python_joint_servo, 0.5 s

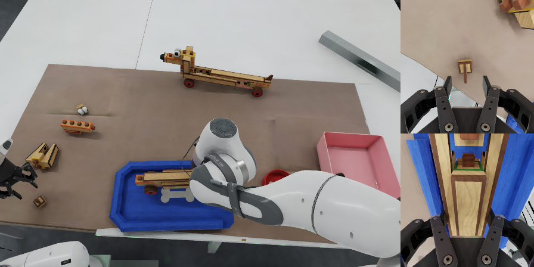R joints 16 -3 32 -133 17 137 123, 328 21 106, -2 19 -98, -100 -9 1, 64. L joints 17 -23 19 -151 6 114 -12, 248 611 84, -19 -20 -96, 72 -69 0, 55. Camera 0 -1 975, 51 1 -86, 6 -100 2
right.servo_j([0.273, -0.053, 0.563, -2.314, 0.289, 2.384, 2.145])
right.gripper.move(0.064)
left.servo_j([0.299, -0.408, 0.339, -2.636, 0.099, 1.982, -0.216])
left.gripper.move(0.055)

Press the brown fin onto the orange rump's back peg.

right.servo_j([0.273, -0.057, 0.562, -2.318, 0.289, 2.384, 2.145])
right.gripper.move(0.025)
left.servo_j([0.310, -0.418, 0.340, -2.641, 0.117, 1.980, -0.207])
left.gripper.move(0.056)
